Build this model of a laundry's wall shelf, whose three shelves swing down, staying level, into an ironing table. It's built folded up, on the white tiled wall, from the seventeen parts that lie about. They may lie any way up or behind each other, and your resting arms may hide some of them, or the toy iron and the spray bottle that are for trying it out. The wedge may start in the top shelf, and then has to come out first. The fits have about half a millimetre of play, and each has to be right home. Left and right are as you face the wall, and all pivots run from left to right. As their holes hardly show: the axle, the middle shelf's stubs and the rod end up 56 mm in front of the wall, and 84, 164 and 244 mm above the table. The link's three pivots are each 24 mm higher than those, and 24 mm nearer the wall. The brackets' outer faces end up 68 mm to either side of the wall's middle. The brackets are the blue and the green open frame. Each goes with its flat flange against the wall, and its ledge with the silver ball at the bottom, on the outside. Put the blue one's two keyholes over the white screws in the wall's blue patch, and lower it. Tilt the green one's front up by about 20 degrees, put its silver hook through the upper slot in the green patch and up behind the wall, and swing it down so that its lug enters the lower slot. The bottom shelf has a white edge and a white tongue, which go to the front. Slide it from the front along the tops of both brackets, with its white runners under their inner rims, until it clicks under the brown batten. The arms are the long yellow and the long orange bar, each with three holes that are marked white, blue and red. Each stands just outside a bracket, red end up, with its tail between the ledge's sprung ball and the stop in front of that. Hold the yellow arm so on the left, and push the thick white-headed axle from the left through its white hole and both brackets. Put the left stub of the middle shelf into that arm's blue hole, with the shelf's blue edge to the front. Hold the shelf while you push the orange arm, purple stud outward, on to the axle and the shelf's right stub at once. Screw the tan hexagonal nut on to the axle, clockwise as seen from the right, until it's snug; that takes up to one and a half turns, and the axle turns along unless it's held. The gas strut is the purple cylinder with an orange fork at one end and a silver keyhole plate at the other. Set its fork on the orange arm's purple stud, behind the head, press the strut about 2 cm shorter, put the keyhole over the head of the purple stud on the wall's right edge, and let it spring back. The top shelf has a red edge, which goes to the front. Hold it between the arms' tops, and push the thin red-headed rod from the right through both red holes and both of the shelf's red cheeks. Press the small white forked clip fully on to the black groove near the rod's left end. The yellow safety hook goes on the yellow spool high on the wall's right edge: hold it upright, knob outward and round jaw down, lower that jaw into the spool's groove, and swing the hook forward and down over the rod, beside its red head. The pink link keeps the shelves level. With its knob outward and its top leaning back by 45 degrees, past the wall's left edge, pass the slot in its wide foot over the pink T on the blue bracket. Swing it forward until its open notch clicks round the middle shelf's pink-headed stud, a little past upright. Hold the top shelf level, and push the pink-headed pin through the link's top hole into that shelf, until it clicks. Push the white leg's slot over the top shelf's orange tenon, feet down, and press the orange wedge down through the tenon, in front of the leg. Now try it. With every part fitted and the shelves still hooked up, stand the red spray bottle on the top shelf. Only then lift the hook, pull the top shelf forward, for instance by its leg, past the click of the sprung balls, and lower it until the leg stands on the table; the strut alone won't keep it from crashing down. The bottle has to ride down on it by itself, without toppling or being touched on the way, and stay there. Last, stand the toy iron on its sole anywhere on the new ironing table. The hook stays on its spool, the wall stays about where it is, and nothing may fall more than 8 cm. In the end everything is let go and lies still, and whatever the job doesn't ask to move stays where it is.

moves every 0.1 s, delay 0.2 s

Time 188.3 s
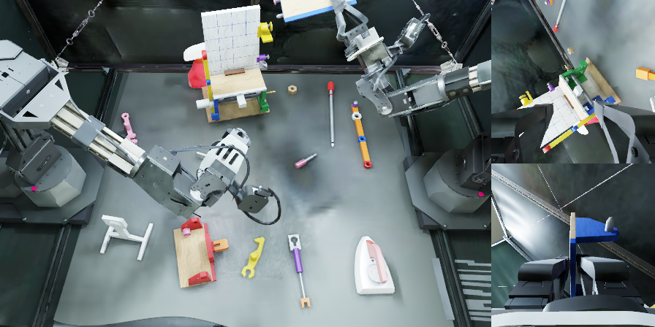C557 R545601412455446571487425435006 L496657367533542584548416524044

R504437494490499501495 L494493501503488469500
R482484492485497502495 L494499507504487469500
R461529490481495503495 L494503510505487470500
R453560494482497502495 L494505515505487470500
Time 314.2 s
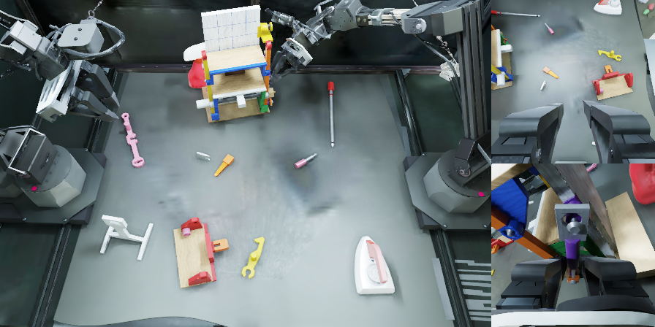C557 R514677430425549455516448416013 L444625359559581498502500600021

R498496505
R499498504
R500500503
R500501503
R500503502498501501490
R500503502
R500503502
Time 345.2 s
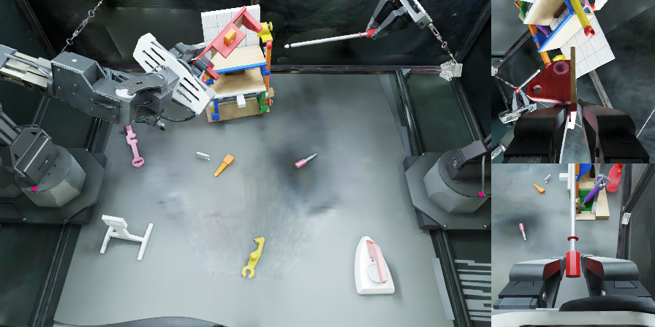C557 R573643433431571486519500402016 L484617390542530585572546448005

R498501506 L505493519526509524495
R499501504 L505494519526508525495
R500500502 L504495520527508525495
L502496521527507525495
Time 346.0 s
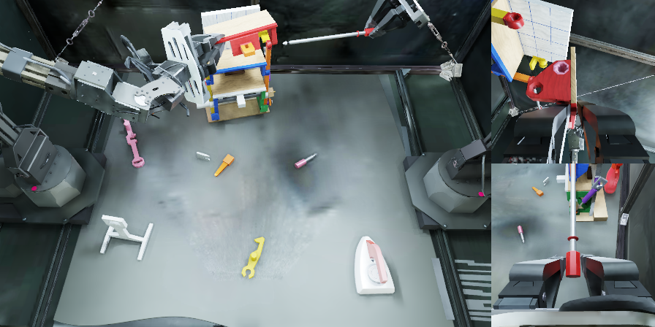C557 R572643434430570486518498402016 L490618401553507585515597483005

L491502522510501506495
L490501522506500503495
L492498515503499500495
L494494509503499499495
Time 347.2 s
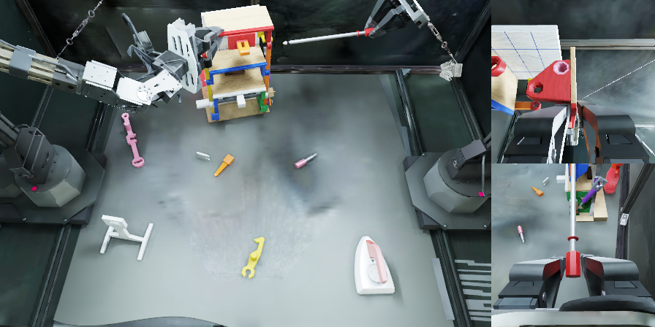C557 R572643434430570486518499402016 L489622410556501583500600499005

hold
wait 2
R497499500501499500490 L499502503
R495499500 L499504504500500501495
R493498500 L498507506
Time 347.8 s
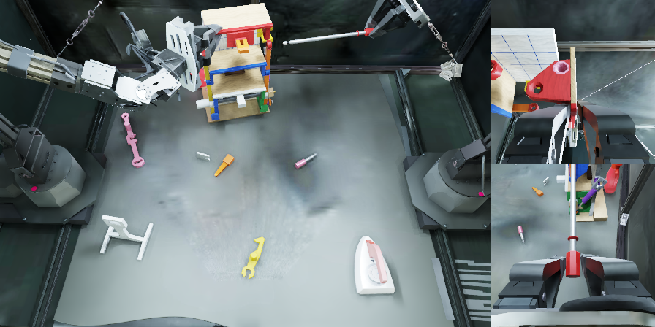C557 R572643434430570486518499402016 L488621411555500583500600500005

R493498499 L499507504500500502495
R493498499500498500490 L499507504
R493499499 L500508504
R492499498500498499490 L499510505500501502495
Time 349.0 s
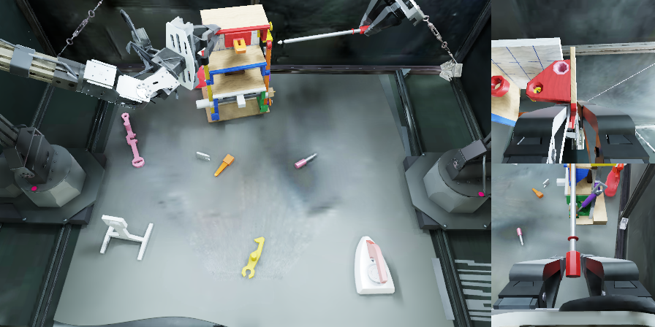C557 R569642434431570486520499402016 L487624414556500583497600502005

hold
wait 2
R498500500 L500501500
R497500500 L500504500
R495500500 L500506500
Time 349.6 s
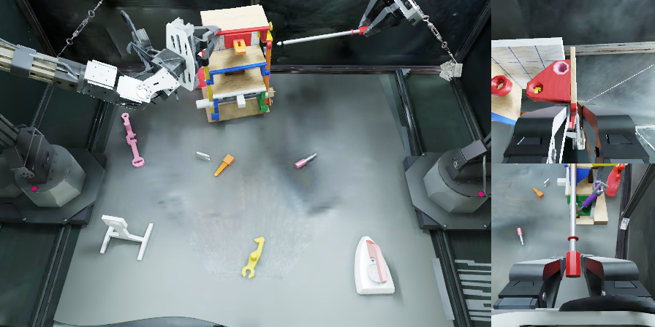C557 R569642434431571485520499402016 L487625414556501583497600501005

R495499499 L500506501
R496499499 L501505501500499500495
L501505501
L501504501
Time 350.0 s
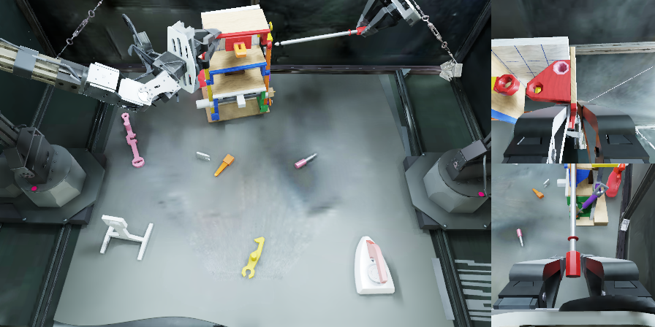C557 R567642434431571485520499402016 L487627414556501583497600501005

L502504500
L501504500500500499495
L500505500500500498495
L499505500
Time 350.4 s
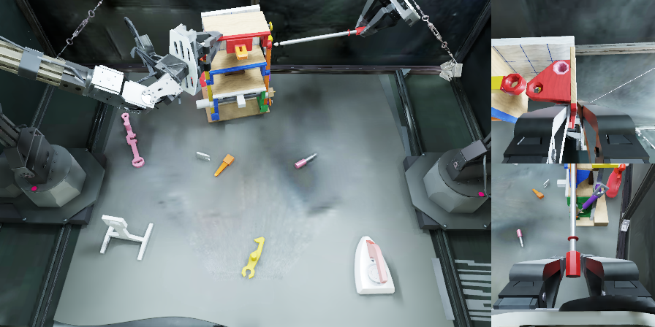C557 R567642434431571485520499402016 L488628414555501583497600501005

L498505501501500498495
L498506501
L498506501
L499505501
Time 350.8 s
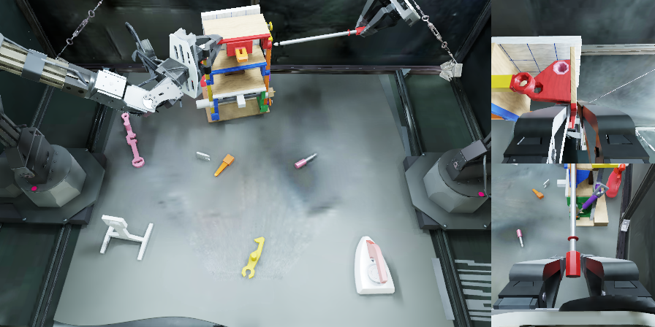C557 R567642434431571485520499402016 L488630414555500583499600501005

L498505501501500499495
L499502501
hold
hold
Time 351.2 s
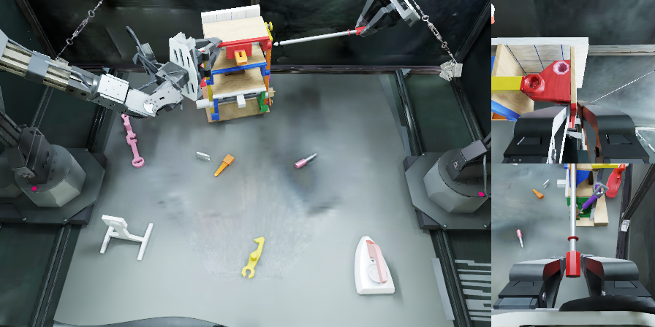C557 R567642434431571485520499402016 L487632415556499583500600501005

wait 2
R498500500
R495500499
R493501498
R491500497
R491500497
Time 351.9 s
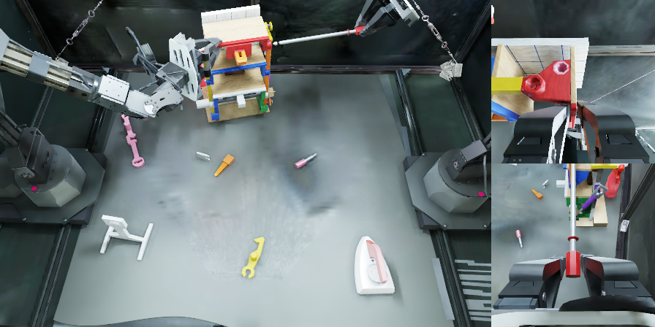C557 R566642434431571485520499402016 L487632415555498583501600502005

R491500497
R492500498
R491500497
R491501497500499502490
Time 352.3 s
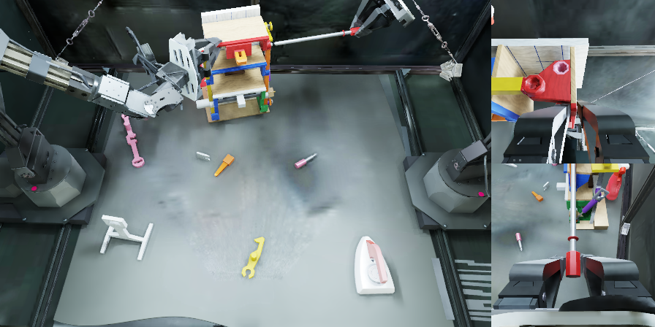C557 R563642433431571485520499402016 L487632415555498583501600502005

R490501497499499503490
R491501498
R490502496499499500490
R492503497
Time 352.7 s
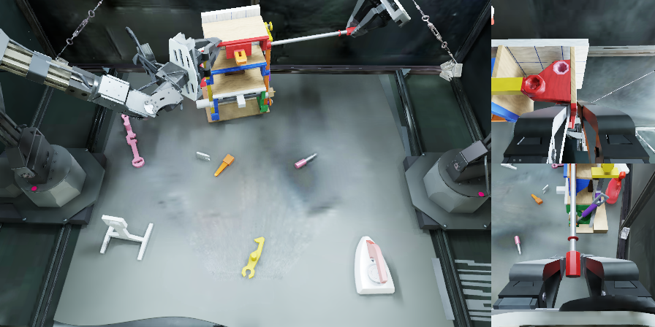C557 R561641433430570485521500402016 L487632415555498583501600502005

R495503497
R498503499
R499503499
R499503499
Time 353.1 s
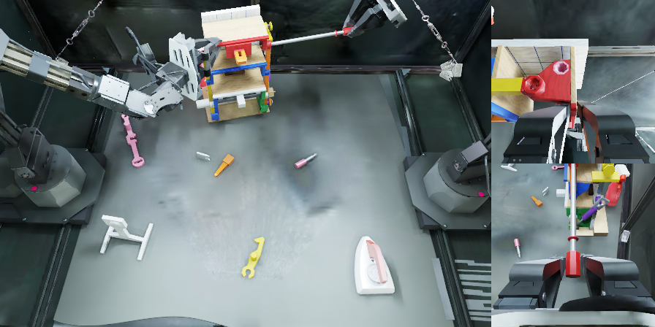C557 R559641432430570485521500402016 L487632415555498583501600502005

R499503499
R499503499
R499503499
R500503499
R500502499
R500502499
R500502499
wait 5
R497500498
R494500498
R491500497
R489499497
R490499497
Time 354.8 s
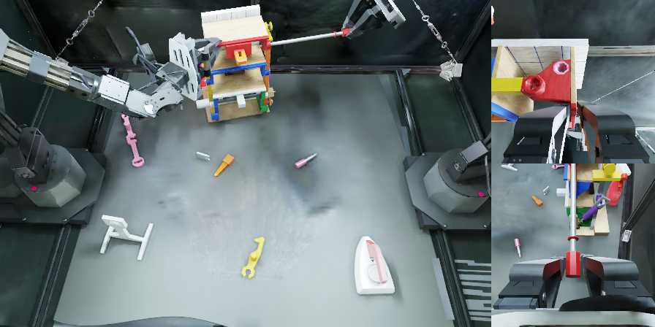C557 R558642432430570484521500402016 L487632415555498583501600502005

R489499497
R489499497
R490499498
R489498498
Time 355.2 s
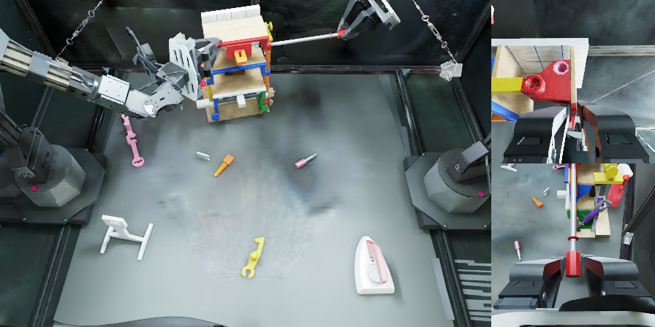C557 R555642431431570484521499402015 L487632415555498583501600502005

R489498497
R488497498
R489497498
R489497498
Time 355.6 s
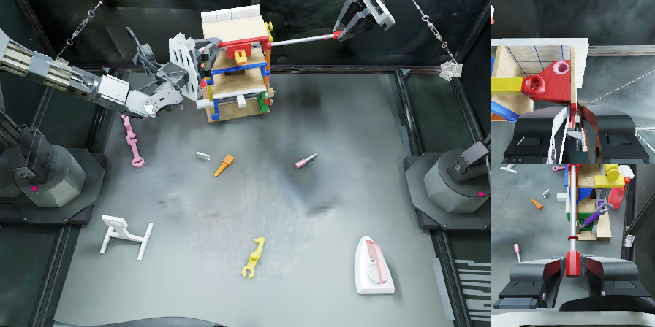C557 R553643431431570484521499402015 L487632415555498583501600502005

R489497498
R489497498
R488497498
R488497498
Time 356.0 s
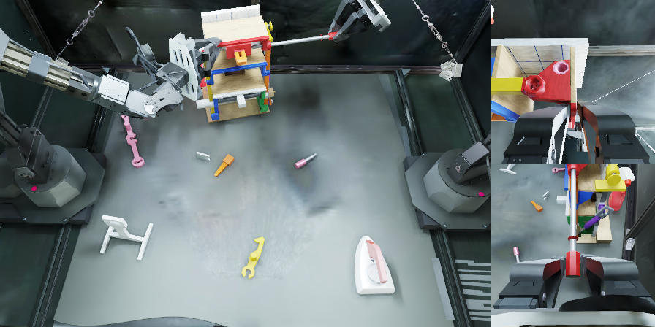C557 R550643430431570484521499402015 L487632415555498583501600502005

R489497498
R490497498
R489497498
R488497498
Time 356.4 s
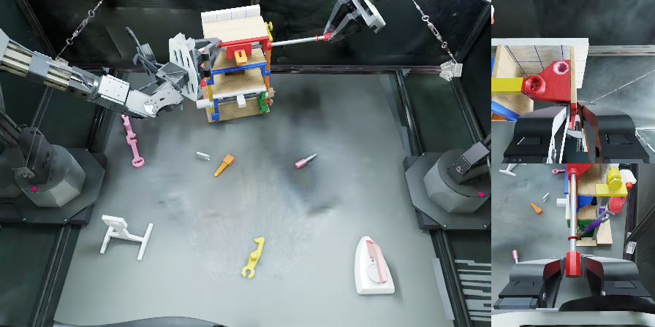C557 R547643429431571484521499402015 L487632415555498583501600502005

R488496498
R488497498
R489497498
R489497498
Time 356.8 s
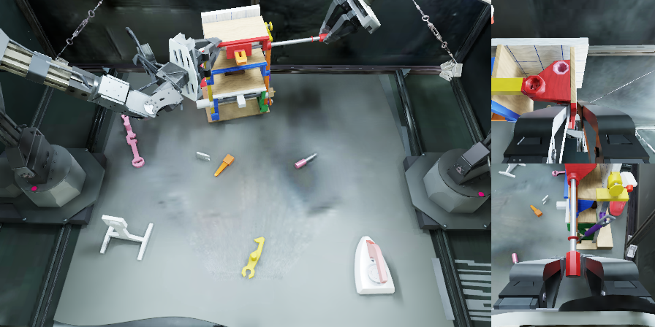C557 R545643429431571484521499402015 L487632415555498583501600502005

R489497498500501501490
R489497498
R489496498
R489496498
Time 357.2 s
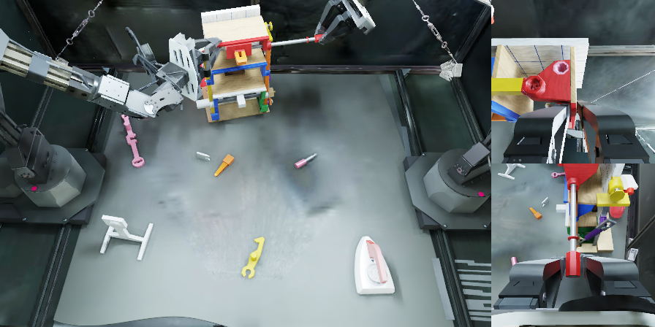C557 R542643428431571484521499402015 L487632415555498583501600502005

R489497498
R489497498
R488497498
R488497498
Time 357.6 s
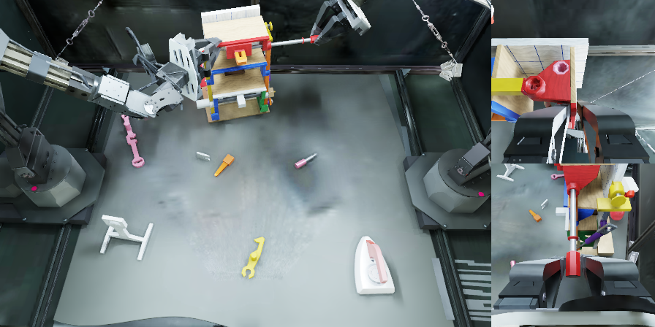C557 R539643427431571485520499402015 L487632415555498583501600502005

R488497498
R488497498
R489496498
R492497498
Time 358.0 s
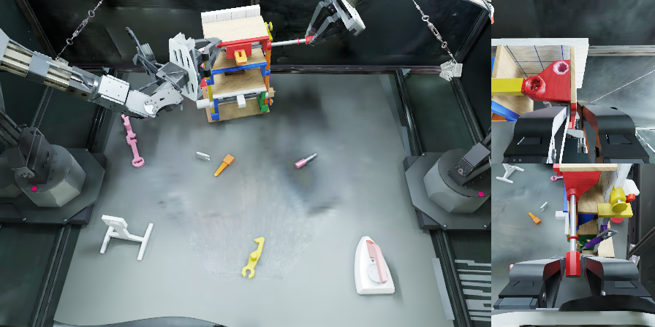C557 R536643427431571485520499402015 L487632415555498583501600502005

R495497499
R496497500
R496497499
R497497500
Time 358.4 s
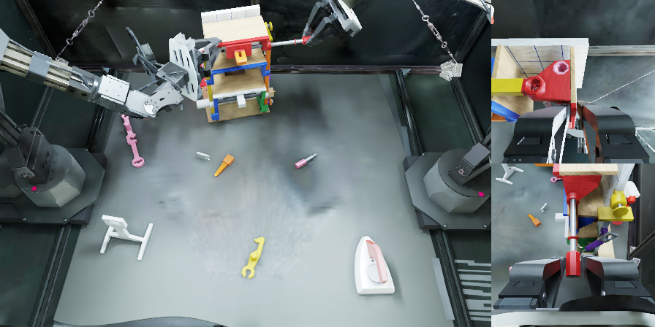C557 R535643427431571485520499402015 L487632415555498583501600502005

R498497500
R499497500
R499497500
R499497500
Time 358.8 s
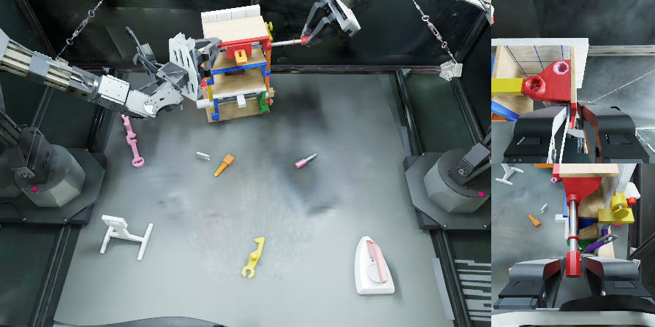C557 R534642426431571485521499402016 L487632415555498583501600502005

R500498501
R500498501
R500498501
R500498501
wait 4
R500500500
hold
hold
hold
R500499499500501498490
R499497498501503497490
R497498498501502497490
R497498498
R497499499
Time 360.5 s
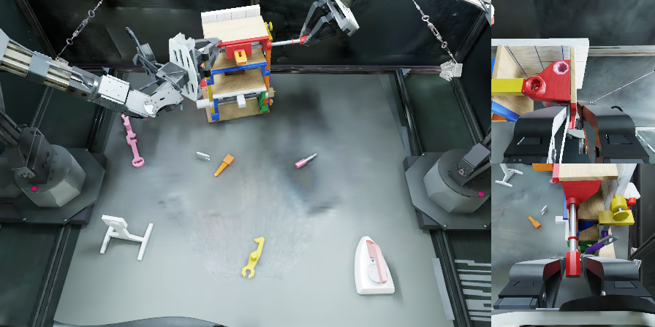C557 R533642426431571485519498402016 L487632415555498583501600502005

R496499498
R495499498
R494499498
R493500498
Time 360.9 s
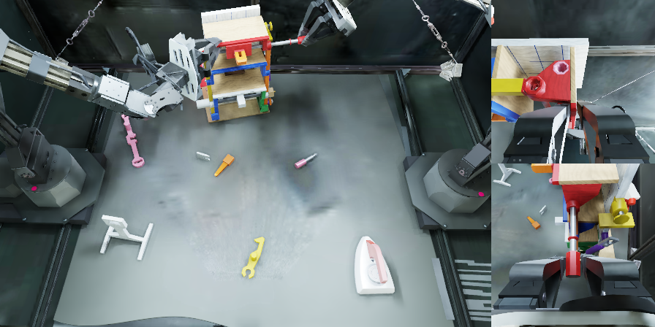C557 R532641426432572486518498402016 L487632415555498583501600502005

R492500498
R492501497
R491501497
R500500500
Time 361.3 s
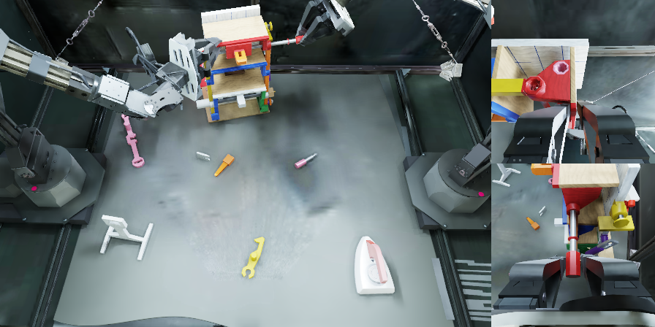C557 R531641426432572486519499402016 L487632415555498583501600502005

R500500500
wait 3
R499500501500499499490
R499500502500498499490
R500500502501498498490
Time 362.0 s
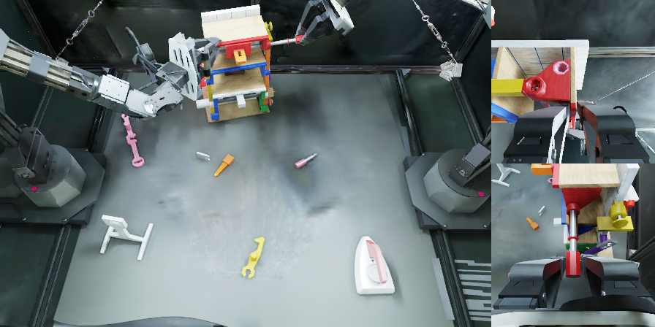C557 R531641426432572486519499402016 L487632415555498584501600501005

hold
hold
hold
hold
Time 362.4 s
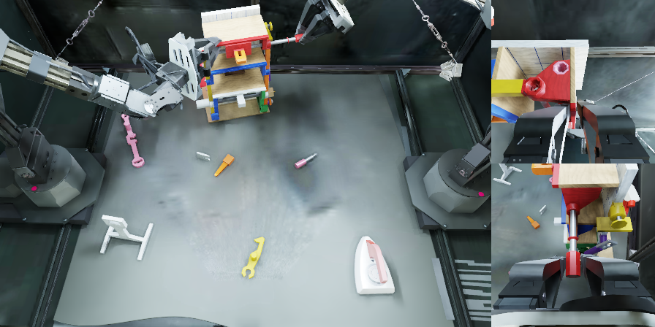C557 R531641426433573485520498402016 L487632415555498584501600502005

hold
hold
R500500500
hold
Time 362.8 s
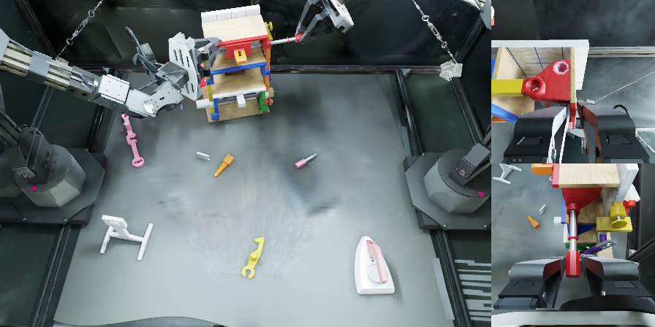C557 R531641426433573485520499402015 L487632415555498584501600502005

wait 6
R500501500500500501490
R499502500499500503490
R500502499499501503490
R501503498498502503490
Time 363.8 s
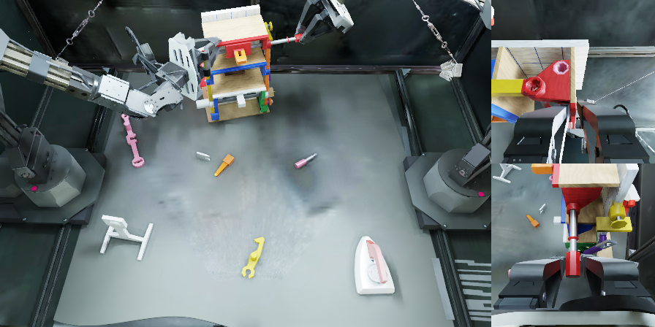C557 R531641426434573485521499402015 L487632415555498584501600502005

R502502499499503502490
R503501498499503502490
R503500499
R503499499
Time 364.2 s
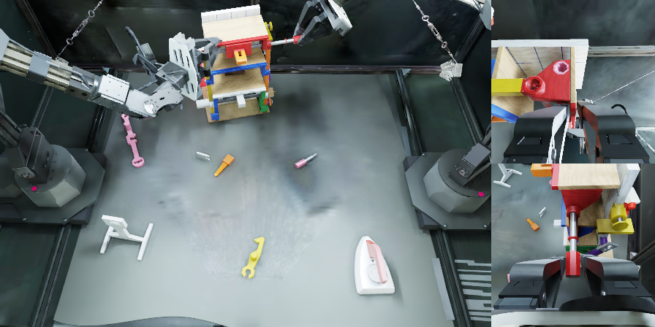C557 R529642426431571485520499402015 L487632415555498583500600502005

R504499500
R504499500
R504499501
R504499501
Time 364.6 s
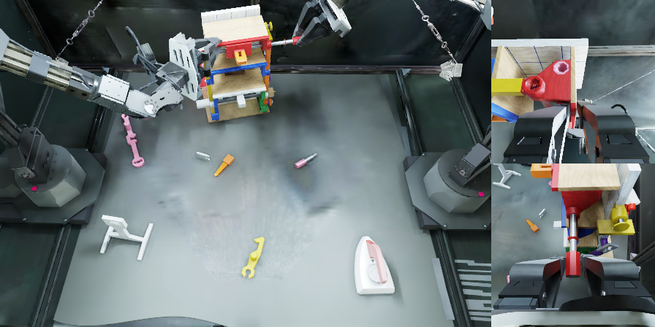C557 R529642426431571486519499402015 L487632415555498583500600502005

R500500500500500500490
R500500500
hold
hold
